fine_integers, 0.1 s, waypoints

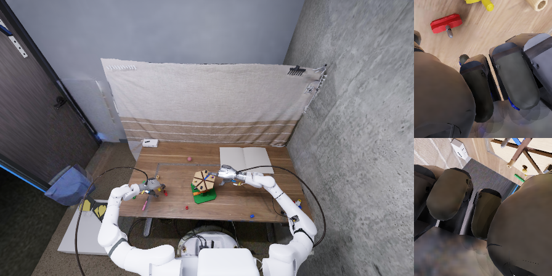R 528 -11 270, 14 51 -85, -54 -68 -49, 92, tips -25 -114 238, -28 -219 239, 4 -138 136, 28 -137 128, 36 -151 114. L 514 409 92, 1 -1 -100, 89 -45 1, 55, tips -61 136 223, -58 200 224, -24 140 124, -1 144 121, 16 150 113. Camera -42 73 1317, 67 -2 -74, -2 -100 1
52758,-1062,26995,-24677,7804,320,9211,-2462,-11430,23831,-2821,-21943,23855,372,-13825,13607,2824,-13686,12776,3634,-15083,11405,51412,40935,9231,26627,16396,35,5526,-6103,13641,22314,-5847,20046,22392,-2416,14013,12439,-75,14422,12145,1605,15042,11319

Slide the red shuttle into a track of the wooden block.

52754,-1049,27031,-24685,7791,316,9400,-2453,-11470,23840,-2782,-21872,23867,363,-13835,13591,2830,-13681,12786,3631,-15088,11400,51231,41591,8616,26638,16530,32,5819,-6076,13706,22309,-5810,19956,22389,-2418,14017,12435,-75,14422,12144,1605,15042,11319
